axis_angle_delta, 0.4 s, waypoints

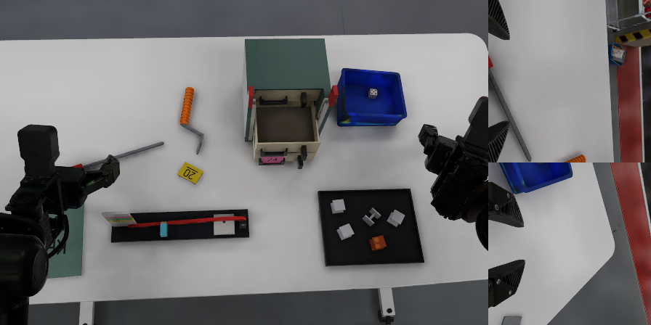R 557 -430 70, 67 -34 -66, -43 -90 2, 44. L 531 282 46, 75 -6 -66, -7 -100 0, 96. Camera 174 11 858, 38 -4 -92, -2 -100 4

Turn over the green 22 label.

right position: -4.1 -3.9 -2.0; rotation: -0.20 -0.39 -0.90 7.7; gripper: 5.3
